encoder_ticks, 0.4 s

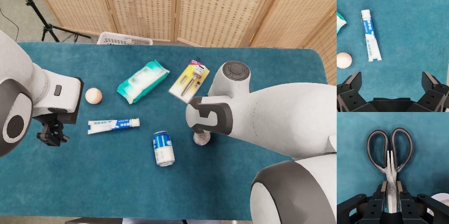R joints 13 20 -2 -137 1 157 48, 492 -161 28, 0 0 -100, -99 -11 0, 12. L joints 0 -40 1 -153 0 114 44, 334 254 299, 0 -1 -100, -100 -3 0, 85. Camera 173 -10 854, 36 2 -93, 9 -100 1
2190,2279,2021,490,2065,3835,2590,12,2047,1591,2060,302,2047,3341,2548,85

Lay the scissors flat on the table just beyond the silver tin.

2189,2290,2022,493,2067,3844,2590,0,2047,1591,2060,302,2047,3341,2548,85
